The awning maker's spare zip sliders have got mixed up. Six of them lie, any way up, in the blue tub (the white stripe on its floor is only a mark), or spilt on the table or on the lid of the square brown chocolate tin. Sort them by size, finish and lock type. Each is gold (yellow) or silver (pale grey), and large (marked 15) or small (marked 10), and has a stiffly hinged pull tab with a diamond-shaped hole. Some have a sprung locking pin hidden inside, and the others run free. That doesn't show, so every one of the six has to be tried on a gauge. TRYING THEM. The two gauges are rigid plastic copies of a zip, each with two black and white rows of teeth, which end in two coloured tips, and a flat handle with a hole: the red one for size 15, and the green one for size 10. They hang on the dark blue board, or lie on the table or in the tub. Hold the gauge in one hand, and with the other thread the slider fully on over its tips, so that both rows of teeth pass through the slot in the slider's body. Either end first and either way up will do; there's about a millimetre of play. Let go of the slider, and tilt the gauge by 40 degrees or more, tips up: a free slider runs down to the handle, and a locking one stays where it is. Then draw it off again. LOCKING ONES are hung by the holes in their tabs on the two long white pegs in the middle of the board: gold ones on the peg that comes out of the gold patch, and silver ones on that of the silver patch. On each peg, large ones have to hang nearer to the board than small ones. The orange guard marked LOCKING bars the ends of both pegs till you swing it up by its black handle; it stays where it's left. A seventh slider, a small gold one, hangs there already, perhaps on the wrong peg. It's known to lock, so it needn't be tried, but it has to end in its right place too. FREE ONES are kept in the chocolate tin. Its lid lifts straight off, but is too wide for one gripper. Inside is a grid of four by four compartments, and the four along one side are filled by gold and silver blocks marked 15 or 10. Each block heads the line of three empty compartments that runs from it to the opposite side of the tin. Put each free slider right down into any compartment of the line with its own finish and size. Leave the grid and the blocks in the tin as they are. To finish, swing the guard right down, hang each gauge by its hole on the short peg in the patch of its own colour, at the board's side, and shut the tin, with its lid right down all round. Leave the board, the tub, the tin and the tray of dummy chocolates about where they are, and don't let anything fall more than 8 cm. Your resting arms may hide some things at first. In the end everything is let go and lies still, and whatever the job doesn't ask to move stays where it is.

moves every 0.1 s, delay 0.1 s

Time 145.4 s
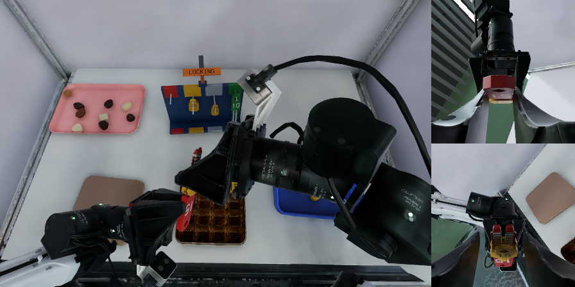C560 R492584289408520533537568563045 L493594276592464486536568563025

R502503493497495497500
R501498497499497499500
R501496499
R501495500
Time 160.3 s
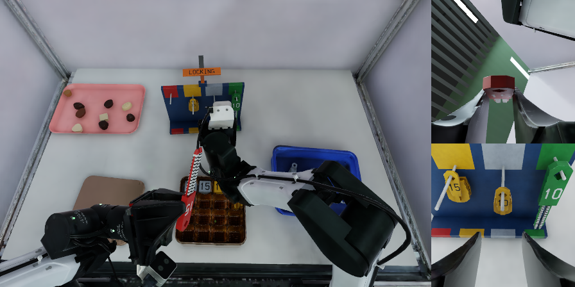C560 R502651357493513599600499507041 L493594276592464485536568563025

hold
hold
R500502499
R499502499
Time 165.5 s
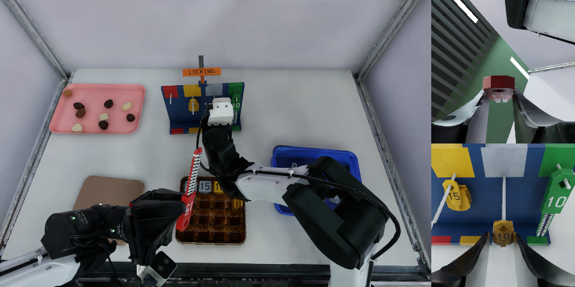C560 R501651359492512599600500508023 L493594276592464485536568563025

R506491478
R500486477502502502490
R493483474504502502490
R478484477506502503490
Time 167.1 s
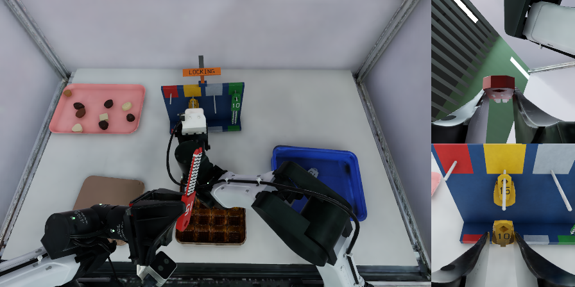C560 R486651356492504600600500508022 L493594276592464485536568563025

R501496508
R501497505
R502499503
R501499502
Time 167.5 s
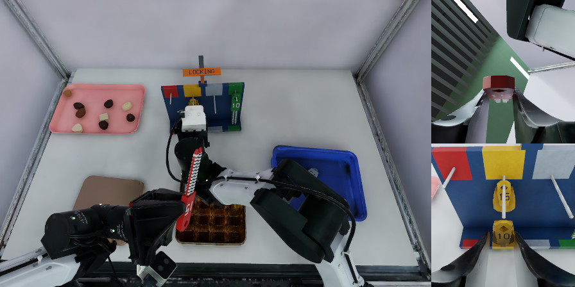C560 R485650358493503600600500507022 L493594276592464485536568563025

R501498502
R501498502
R501498502
R501499501
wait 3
R499501502
R499501503
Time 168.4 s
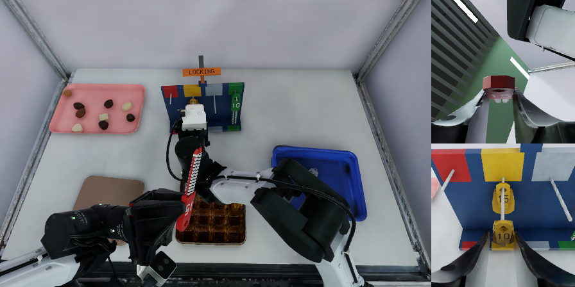C560 R486650359493503600600500507022 L493594276592464485536568563025

R499500503
R500502502
R500504501
R500505501
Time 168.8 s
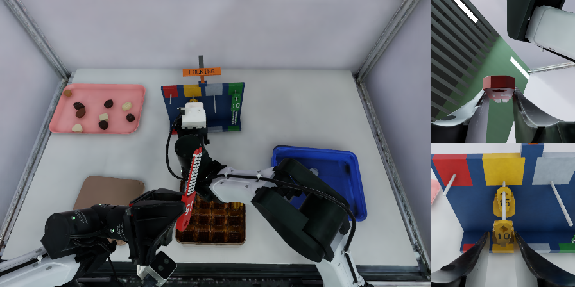C560 R485649359493503600600501507022 L493594276592464485536568563025

R500505500
R500504500
R500503500
hold
hold
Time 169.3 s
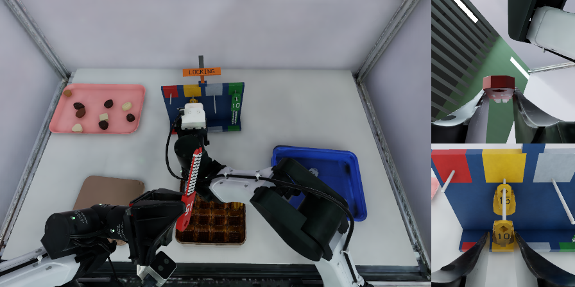C560 R485650359493503600600500507022 L493594276592464485536568563025

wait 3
R500500503501501500490
R500500505
R500500504
R501498503
R502497502
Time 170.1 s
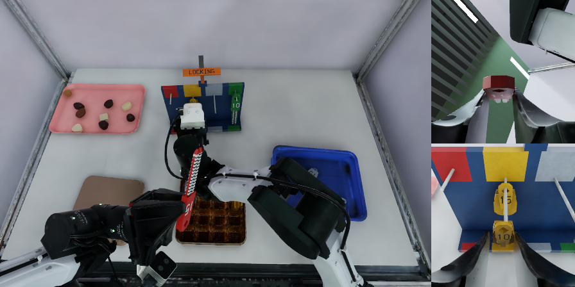C560 R485651360493504600600499507022 L493594276592464485536568563025

R502497502
R502497502
R502497502
R502497502
R501497502
R501497502
R501497501
R501498501
R500498500
hold
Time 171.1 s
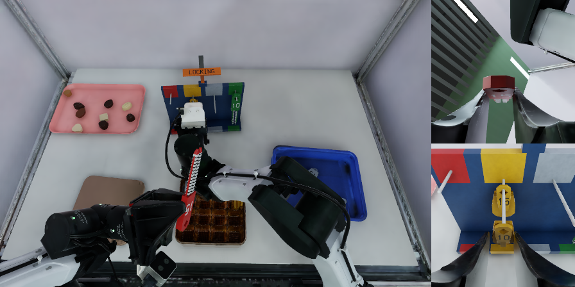C560 R485651361494503600600499506022 L493594276592464485536568563025

R498499498
R498500498
R498501498
R498501498
R498501498
R498500498
R499501498
hold
R499501500497500500490
R499501501495499499490
R499501502492499498490
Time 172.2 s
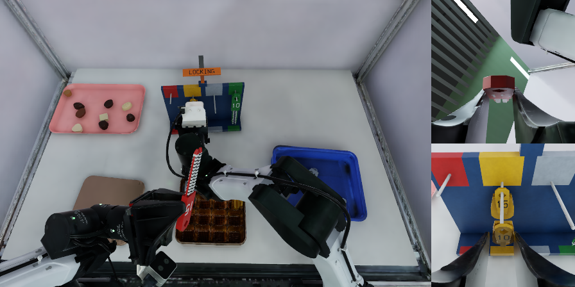C560 R486650361494503600600500506022 L493594276592464485536568563025

R499501502489499498490
R498501502490498498490
R499501502490498499490
R499501502493497499490
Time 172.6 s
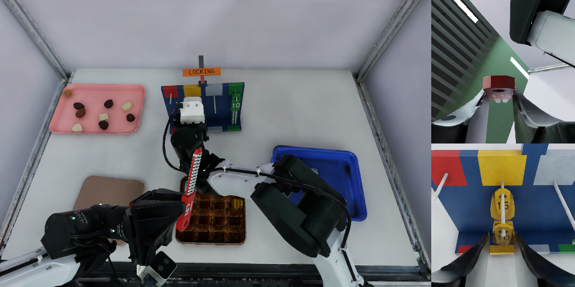C560 R485651363496509600600498504022 L493594276592464485536568563025

R498500503494497499490
R498500503495496499490
R498500505496497500490
R498500506497497501490
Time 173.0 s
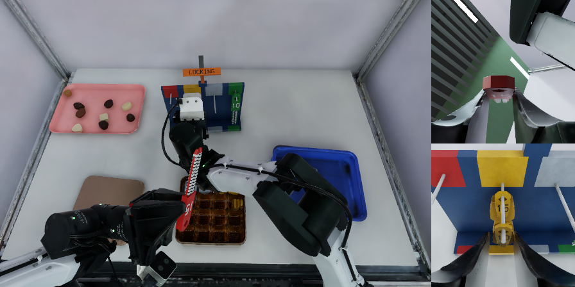C560 R485651364495512599600497505022 L493594276592464485536568563025

R498500506497498501490
R498501508498498501490
R500503509
R499503509
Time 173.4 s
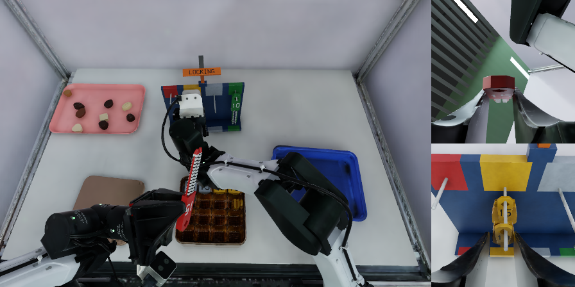C560 R485651366494513599600497507022 L493594276592464485536568563025

R499503507
R500503504
R500502502
R500502502
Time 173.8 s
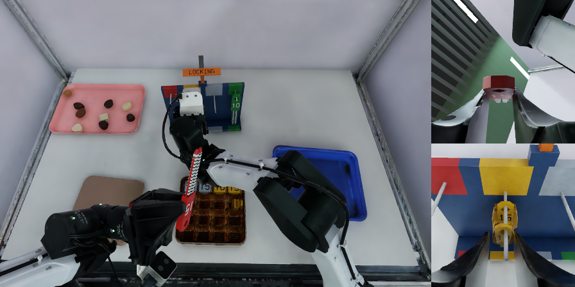C560 R484651367493513599600498507022 L493594276592464485536568563025

R500502502
R500502502
R500502501
hold
hold
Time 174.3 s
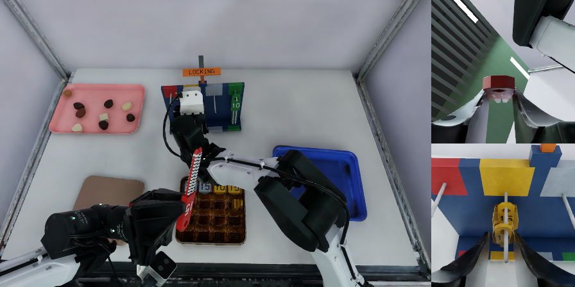C560 R484651368493514599600498508022 L493594276592464485536568563025

hold
hold
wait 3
R501501500499500499516
R501501500499500499516
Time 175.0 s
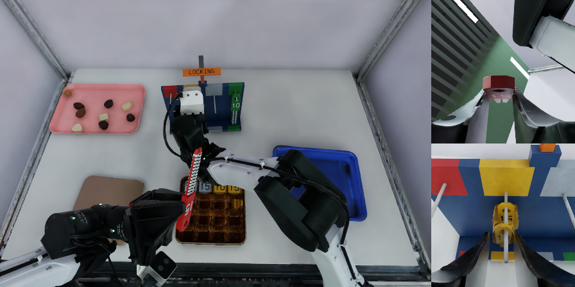C560 R484651368493514599600499508023 L493594276592464485536568563025

R501501500499500499515
hold
hold
R500498501
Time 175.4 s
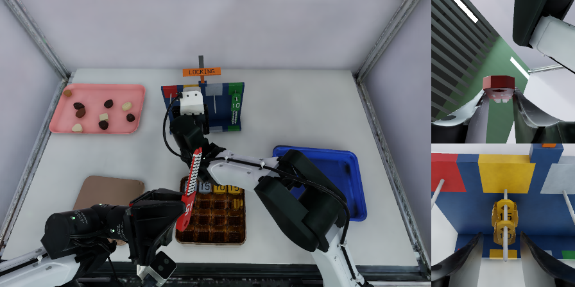C560 R485652367493515599600497508037 L493594276592464485536568563025

R500498501
R501497491
R501497481
R502496467
R504494455
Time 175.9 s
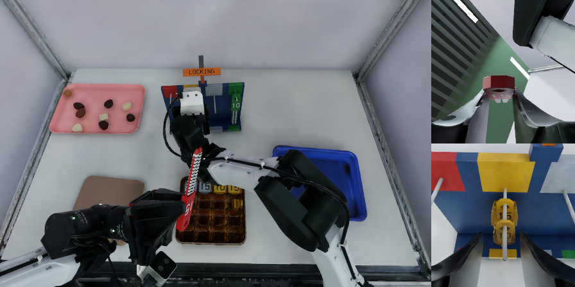C560 R485654367493517598600496508037 L493594276592464485536568563025

R508482452498503505500
R511471456495507509500
R526471465490511511500
R542483469485514509500
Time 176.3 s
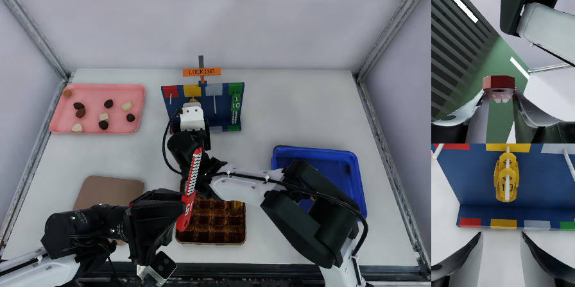C560 R486654355492522597600499508037 L493594276592464485536568563025

R542498473485512505500
R547510473483511503500
R553516476482511502500
R553515477482510501500
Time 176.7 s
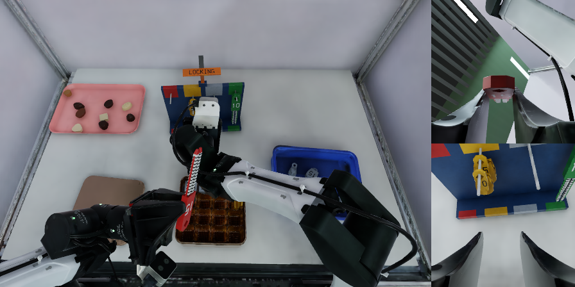C560 R494650349499534594600508499037 L493594276592464485536568563025

R552509477482510503505
R550507477483509504505
R547509475483508504500
R551512475482507504500
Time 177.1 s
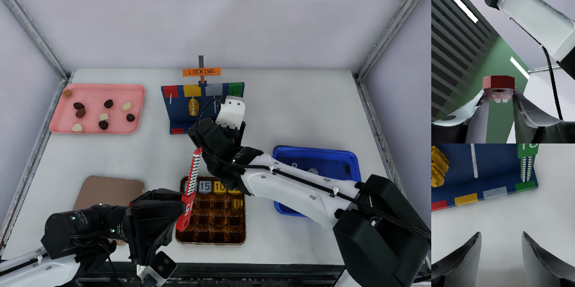C560 R508652346506548587599511487041 L493594276592464485536568563025

R551513474481507504500
R549513475482507504500
R549512474481507504500
R548513474481506504500
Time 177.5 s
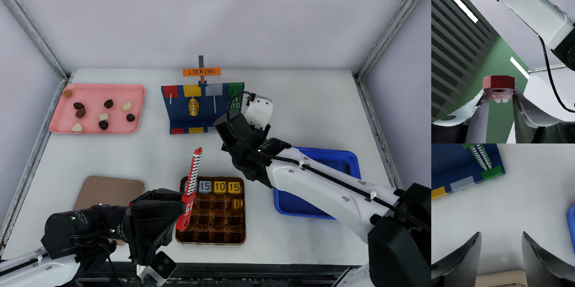C560 R522653343511562578596513476041 L493594276592464485536568563025

R547514473481506504500
R548515473481506504500
R547515472481506504500
R544515473481505504500
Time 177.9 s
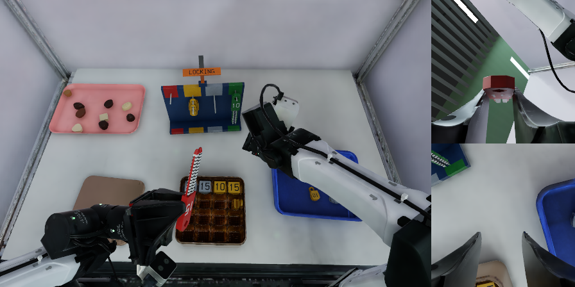C560 R536656340513574566593514466041 L493594276592464485536568563025

R545515473481505504506
R544515472481504504506
R541513473482503504500
R541512474481503504500
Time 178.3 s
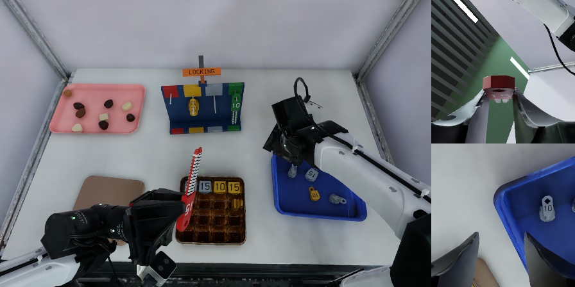C560 R550659337515584552588513454046 L493594276592464485536568563025

R540512474481503505500
R535511477482502504500
R533513480482502504500
R527515482482500504500
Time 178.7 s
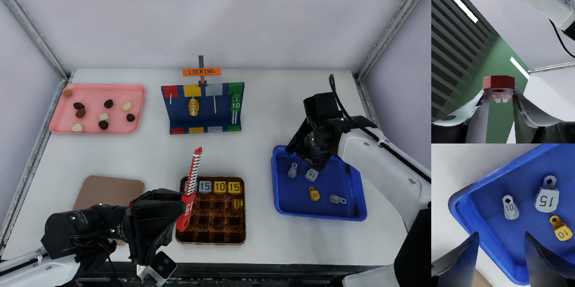C560 R564662333514592538583511445046 L493594276592464485536568563025

R524516482482500504500
R519514483485499503500
R513512485487499503500
R509512486488499503500
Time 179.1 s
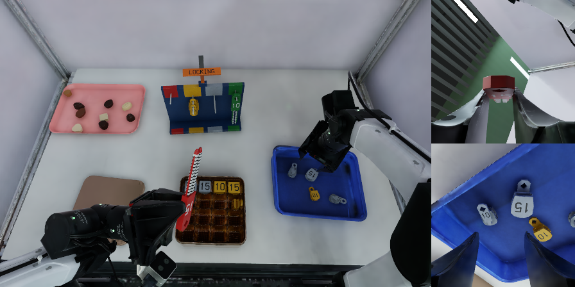C560 R572666331511596525579507439046 L493594276592464485536568563025

R507511487488499503500
R507511488489499502500
R506509487490499502500
R505508488491499502500
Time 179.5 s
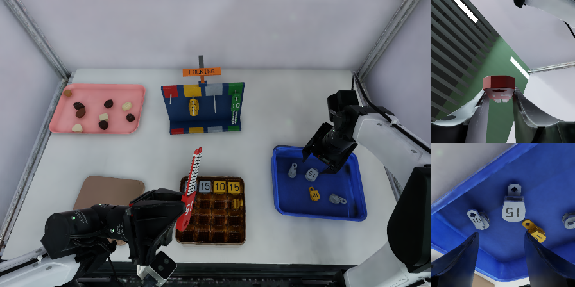C560 R574669330509598517577504437046 L493594276592464485536568563025

R505508488491499502500
R505508488491499501500
R503506488492498501500
R501504488494497500500
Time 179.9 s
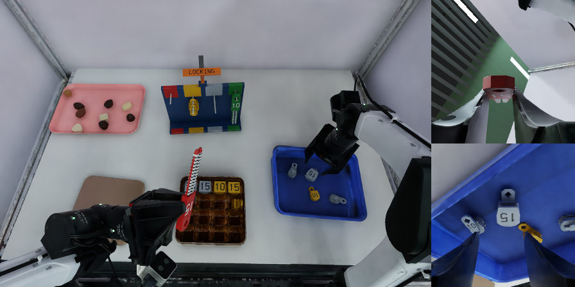C560 R576671330507599513576503435046 L493594276592464485536568563025

R500502489495497500500
R499501490496497500500
R499501490496497500500
R499501490496497500500
R499501491496497500500
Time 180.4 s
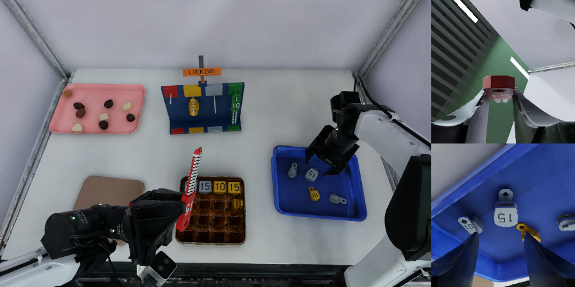C560 R577671329507599511576502435046 L493594276592464485536568563025

R500501493497498500500
R499501495
R499501497
hold
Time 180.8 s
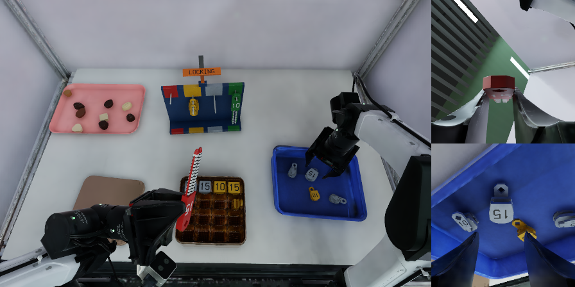C560 R577671327507599508577500437046 L493594276592464485536568563025

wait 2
R499508500
R498515500501500499500
R498516500
R499519500
R499518504
